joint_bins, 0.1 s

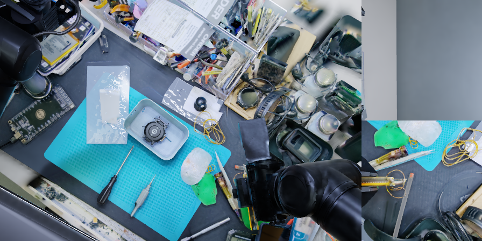R joints -83 -49 123 -110 -117 44 -39, 287 -214 63, 0 0 -100, 60 -80 0, 14. L joints 0 10 0 -117 10 43 -6, 558 228 230, 94 -15 -30, -15 -99 2, 107. Camera 214 -90 1010, 14 8 -99, 49 -87 0

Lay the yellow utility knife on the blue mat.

129 128 128 127 124 126 124 0 128 128 128 128 128 128 128 255
